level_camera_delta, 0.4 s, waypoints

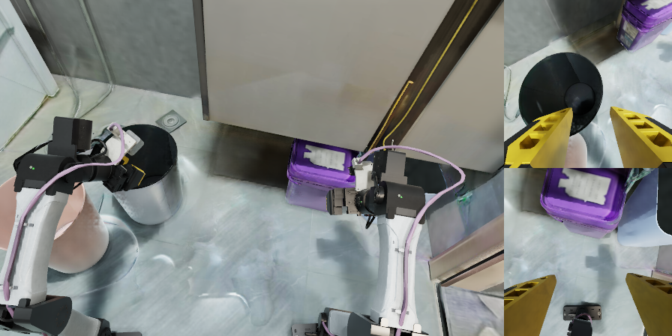R 302 700 396, -1 89 46, 100 -1 5, 94. L -261 654 451, 38 73 56, 78 7 -63, 49. Camera 1010, 5 82 58, 100 -6 0

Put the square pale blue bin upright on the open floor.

R500500500 L499511493491497500501
